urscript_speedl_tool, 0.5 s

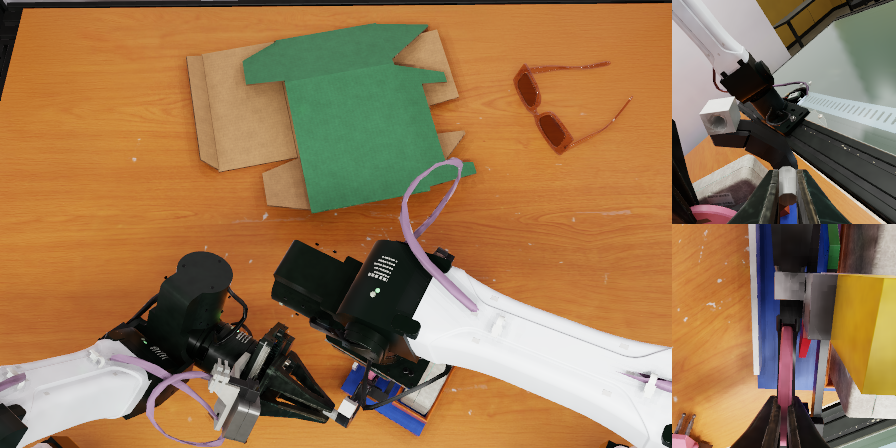R 40 727 161, 5 100 7, 86 0 -52, 6. L -29 724 95, 87 10 -48, -46 54 -71, 10. Camera 850, -2 92 40, 100 2 0

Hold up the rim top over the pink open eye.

speedl(in_tool([0.000, 0.002, 0.004, -0.01, 0.00, 0.00]), a=5) # right
rq_move(255) # right
speedl(in_tool([0.001, 0.001, 0.001, 0.00, 0.00, 0.00]), a=5) # left
rq_move(235) # left
